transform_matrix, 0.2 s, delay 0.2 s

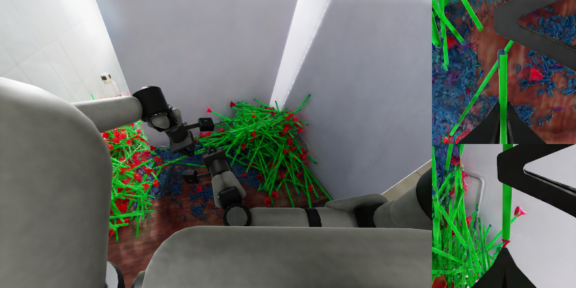R 466 76 162, 96 25 -14, 6 29 96, 0. L 452 146 149, 8 -28 -96, -96 -28 0, 5. Base. Camera 61 59 594, 70 0 -72, 1 -100 0
right matrix: -0.278 0.065 0.958 0.466 0.925 0.288 0.249 0.076 -0.260 0.955 -0.140 0.162; gripper: 0.000
left matrix: 0.271 -0.959 0.079 0.452 -0.917 -0.282 -0.281 0.146 0.292 0.004 -0.956 0.149; gripper: 0.005
base: 0.000 0.000 0.000

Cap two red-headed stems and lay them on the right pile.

right matrix: -0.280 0.063 0.958 0.465 0.924 0.287 0.251 0.076 -0.259 0.956 -0.139 0.162
left matrix: 0.227 -0.973 0.043 0.451 -0.938 -0.231 -0.259 0.144 0.262 0.018 -0.965 0.159; gripper: 0.000
base: 0.000 0.000 0.001
